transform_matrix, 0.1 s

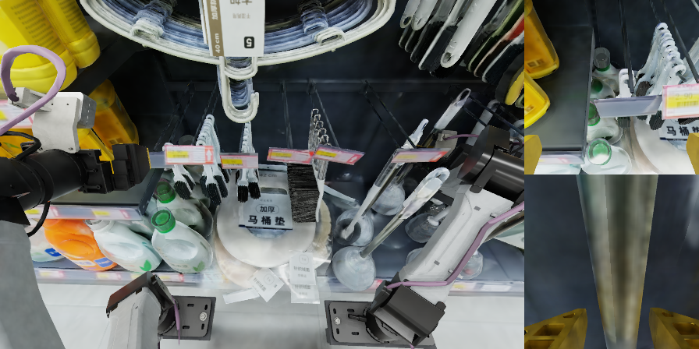R 503 -515 332, 97 -12 -21, -12 -99 0, 41. L 193 274 598, 84 -2 -55, -1 -100 1, 94. Camera -58 6 862, 63 3 -77, 3 -100 -1
right matrix: 0.209 -0.121 0.970 0.503 -0.029 -0.993 -0.117 -0.515 0.977 -0.004 -0.211 0.332; gripper: 0.041
left matrix: 0.547 -0.009 0.837 0.193 0.006 -1.000 -0.015 0.274 0.837 0.013 -0.547 0.598; gripper: 0.094

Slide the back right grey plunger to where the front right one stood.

right matrix: 0.226 -0.130 0.965 0.502 -0.043 -0.991 -0.123 -0.515 0.973 -0.014 -0.230 0.327; gripper: 0.040
left matrix: 0.547 -0.010 0.837 0.193 0.006 -1.000 -0.016 0.274 0.837 0.013 -0.546 0.598
